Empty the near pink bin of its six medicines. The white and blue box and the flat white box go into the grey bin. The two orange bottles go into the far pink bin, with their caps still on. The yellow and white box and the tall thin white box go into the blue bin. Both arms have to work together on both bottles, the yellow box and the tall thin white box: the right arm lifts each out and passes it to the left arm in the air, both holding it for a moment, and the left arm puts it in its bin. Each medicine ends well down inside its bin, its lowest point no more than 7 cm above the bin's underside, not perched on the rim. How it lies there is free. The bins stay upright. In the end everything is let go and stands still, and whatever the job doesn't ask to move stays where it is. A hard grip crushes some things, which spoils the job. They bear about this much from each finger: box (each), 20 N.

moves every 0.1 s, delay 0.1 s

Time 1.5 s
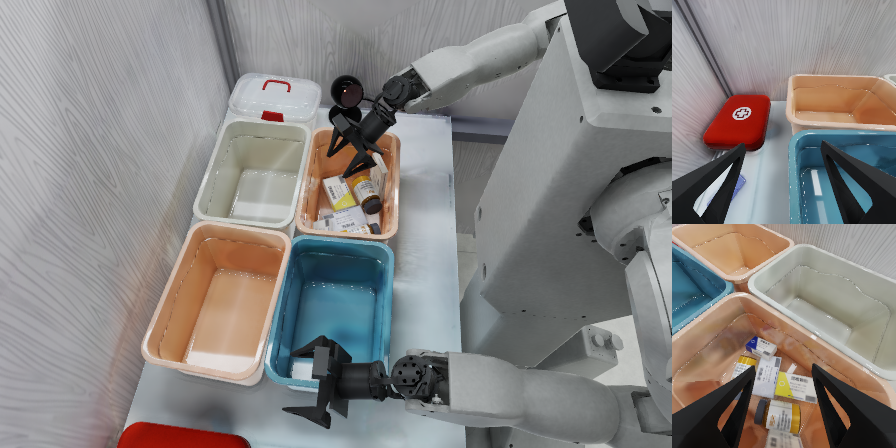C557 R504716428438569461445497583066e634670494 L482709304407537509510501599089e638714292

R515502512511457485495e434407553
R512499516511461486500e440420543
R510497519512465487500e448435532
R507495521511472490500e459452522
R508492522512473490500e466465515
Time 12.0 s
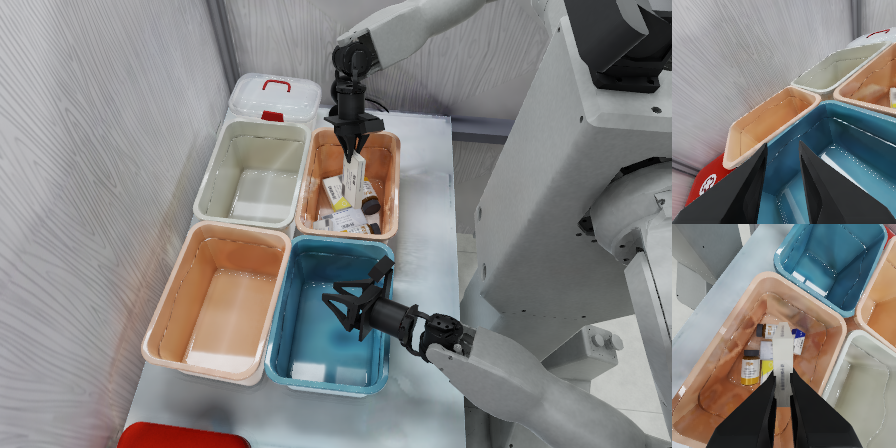C557 R512704421502584445410477462012e601647509 L499704343415522549553547571036e637708263

R492492483490499505500 L505490524493508501500
R493493484490498504500 L502487522492508501500
R490490478486497506500 L504490527489509499500
R492492484489499505500 L503490523493508499500
R493494483490499504500 L500485518493508500500
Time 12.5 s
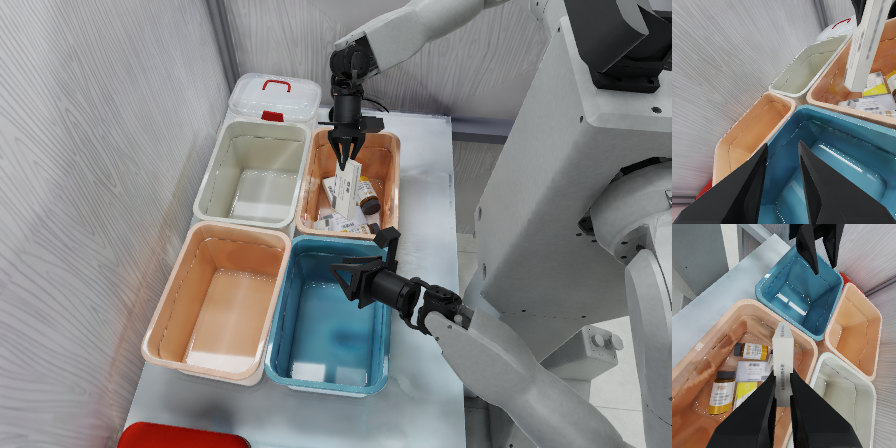C557 R507699410496569428415460466012e600652507 L503699359426533559566555552036e622711258

R491492480488498505500e498520493 L503491521491509498500
R491492482489498505500e497519493 L503490520493509500500
R495497483490498503500 L499487513495506501500
R495498485491499503500 L502493511495506499500e478504502
R492496487492500504500 L504495513495508499500e481504503
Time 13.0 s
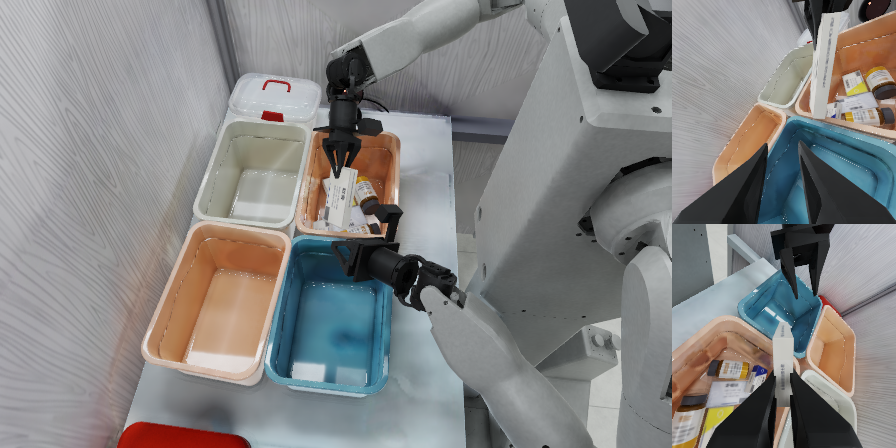C557 R504695401493555417419448472012e599658505 L506697368437543565574558534036e609714257

R495497488493499503500 L501493510496505500500
R497499494496499501500 L500494505
R497500496497500501500 L501495504499503501500
R496499495496499502500 L503498504499503500500e499502505
R496499493496499502500 L503499504498504499500e498503508
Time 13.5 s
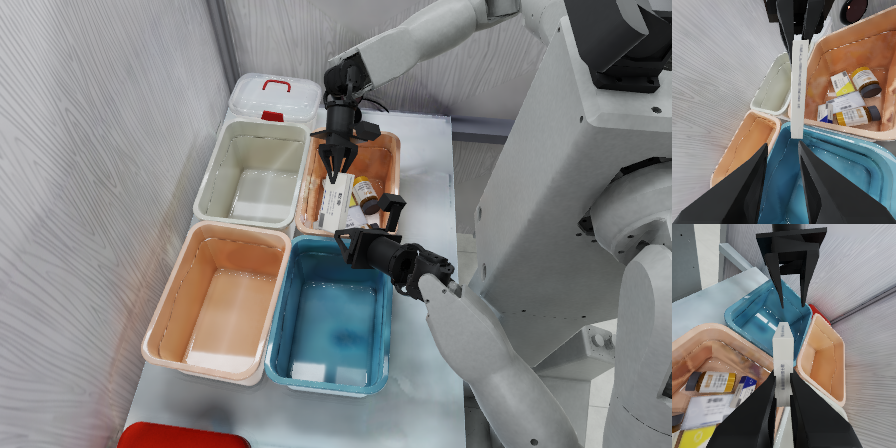C557 R502694398493549413422443474012e598662503 L507696370441546566576558527036e603715258

R496499493496500501500 L503497506498504500500
R496498493496500502500 L502496506498503500500
R497500496497499502500 L500496504498502500500
R498501498 L500497502e500502506
Le505502506
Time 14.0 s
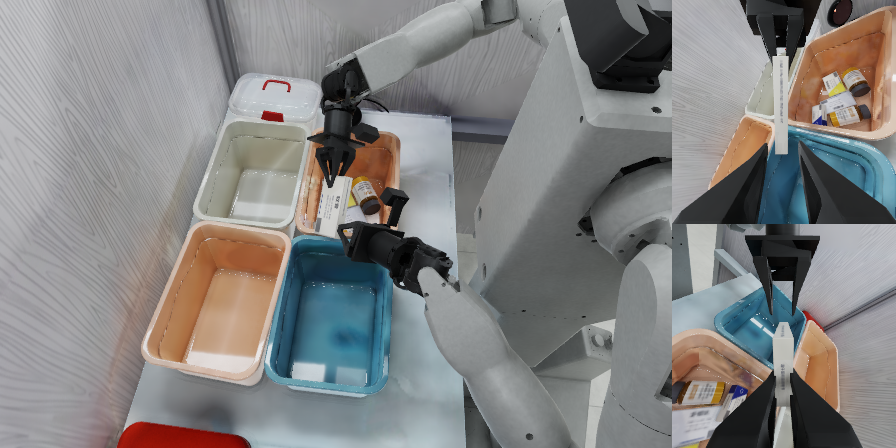C557 R501693395493544411423440477012e597665501 L507695372444548567578559522036e601716260

hold
L502499501
hold
hold
hold
